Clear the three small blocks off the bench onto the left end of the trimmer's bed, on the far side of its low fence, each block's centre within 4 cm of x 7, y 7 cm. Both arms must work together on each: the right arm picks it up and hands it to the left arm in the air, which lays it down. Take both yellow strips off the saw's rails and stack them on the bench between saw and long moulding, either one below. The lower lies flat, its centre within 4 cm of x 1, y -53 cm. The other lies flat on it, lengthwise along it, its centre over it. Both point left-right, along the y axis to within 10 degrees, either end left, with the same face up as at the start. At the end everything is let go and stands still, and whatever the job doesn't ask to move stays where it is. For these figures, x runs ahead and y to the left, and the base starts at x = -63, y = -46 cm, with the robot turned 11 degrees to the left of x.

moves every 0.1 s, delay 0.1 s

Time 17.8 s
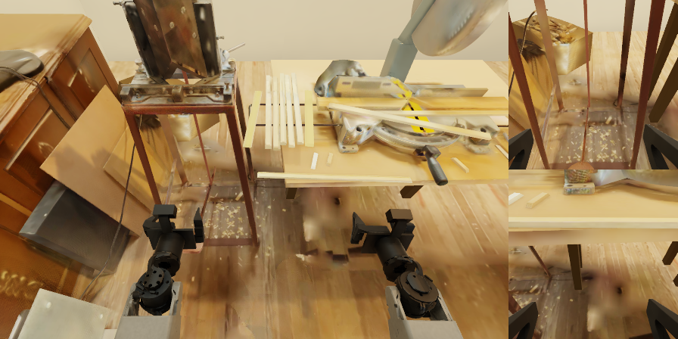C555 R581650322503535594600499497089e572641163 L456649324499533594600501501089e462642165 E500556

R500478500e500477500 L500477500e500478500
R500477500e500477500 L500478500e500478500
R500478500e500477500 L500478500e500478500
R500478500e500477500 L500478500e500478500
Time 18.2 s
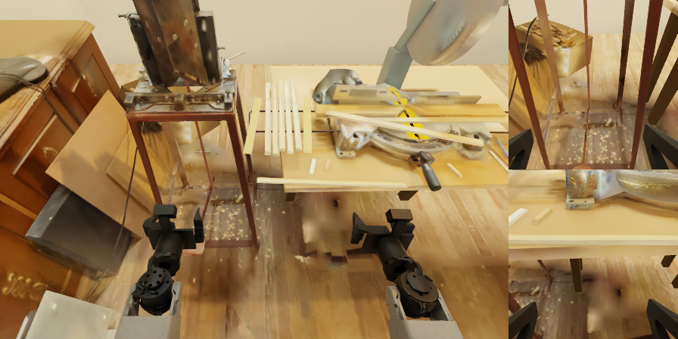C554 R579652323503535594600499497089e571643164 L454651325498533594600501501089e461643166 E500556

R500478500e500478500 L500478500e500478500
R500478500e500478500 L500478500e500478500
R500478500e500478500 L500478500e500478500
R500478500e500477500 L500477500e500478500
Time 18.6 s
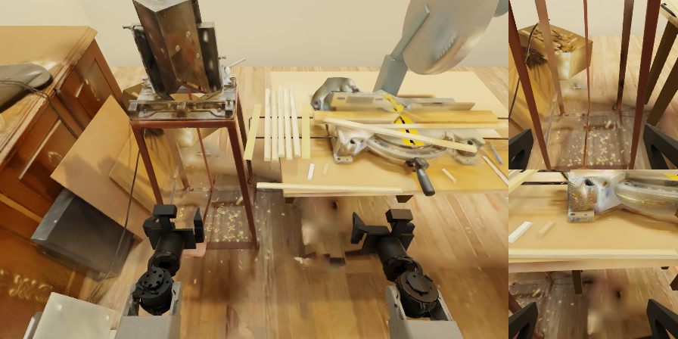C554 R578649324503535594600499497089e569640165 L453648326499533594600501501089e460640167 E500556

R500477500e500477500 L500477500e500477500
R500478500e500477500 L500478500e500478500
R500478500e500478500 L500478500e500478500
R500478500e500478500 L500478500e500478500
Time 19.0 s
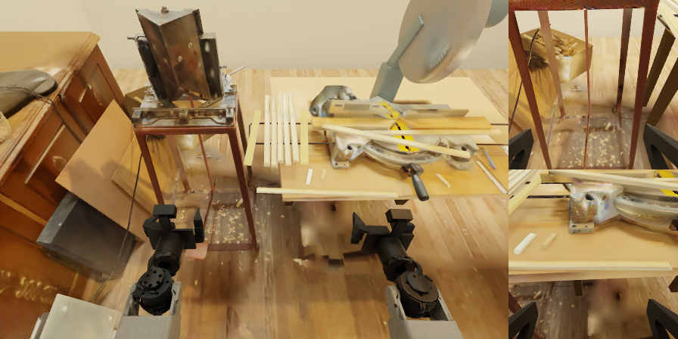C554 R577650323502535594600499498089e569641164 L452649325498533594600501502089e460641165 E500556

R501478500e500477500 L500478500e500478500
R500478500e500477500 L500477500e500478500
R500477500e500477500 L500477500e500478500
R500477500e500478500 L500477500e500478500
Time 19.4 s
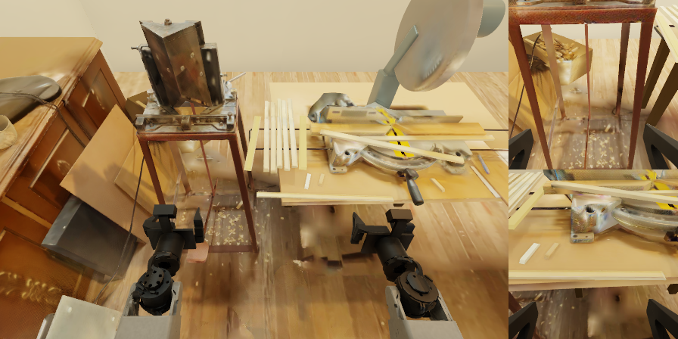C554 R581651324502535594600499498089e573642165 L455650325498533594600501502089e464642165 E500556

R500478500e500478500 L500478500e500478500
R500478500e500478500 L500478500e500478500
R500478500e500477500 L500478500e500478500
R500478500e500477500 L500478500e500477500
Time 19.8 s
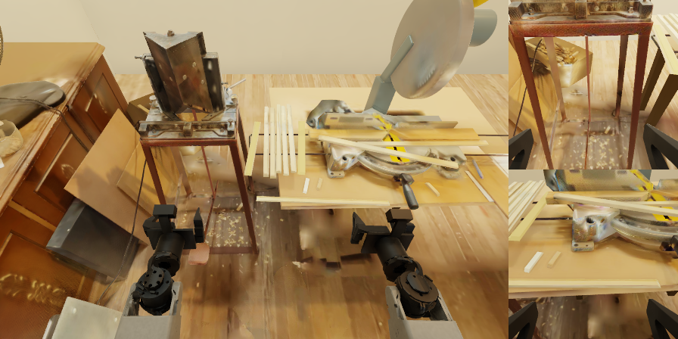C555 R577652323503535594600499498089e569642163 L452651324498533594600501502089e459643165 E500556

R500477500e500477500 L500478500e500477500
R500477500e500478500 L500477500e500478500
R500478500e500478500 L500477500e500478500
R500478500e500478500 L501478500e500478500
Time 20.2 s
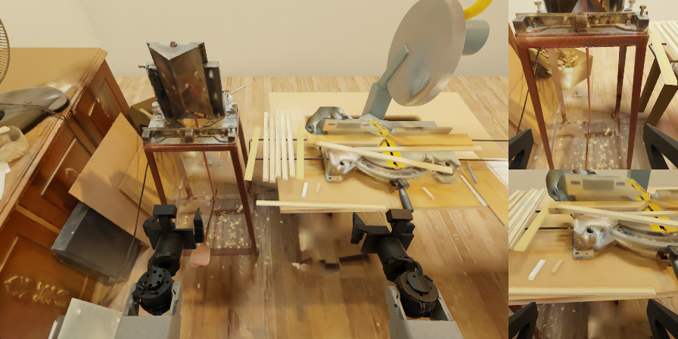C554 R580649324504535594600499496089e568640164 L454648327500533594600501500089e459640168 E500556

R500478500e500477500 L500478500e500478500
R500478500e500477500 L500478500e500478500
R500477500e500477500 L500477500e500478500
R500478500e500478500 L500478500e500478500
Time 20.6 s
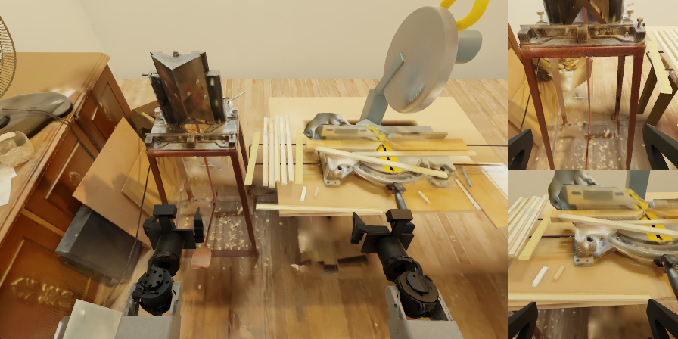C554 R579652326502535594600499498089e572643166 L454651327498533594600501502089e462643167 E500556

R500478500e500478500 L500478500e500478500
R500484500e500484500 L500484500e500484500
R500491500e500490500 L500490500e500491500
R500496500e500495500 L500496500e500496500
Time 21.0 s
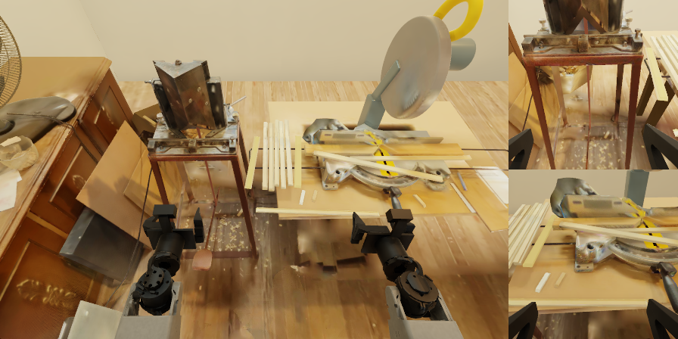C553 R580647321503535594600499497089e571638162 L455646323499533594600501501089e461638164 E500556

Re500497500 Le500497500
Re500497500 Le500497500
Re500497500 Le500497500
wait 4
B505500501
B510500501
B514500500
B518500500
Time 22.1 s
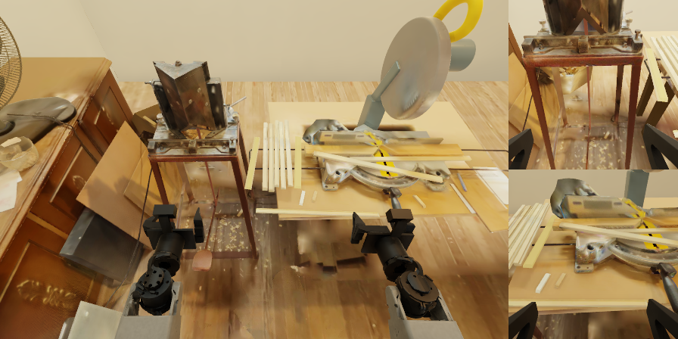C554 R577649323503535594600499497089e568640163 L452648325499533594600501501089e459640165 E500556

B519501500
B519501500
B519501500
B519501500
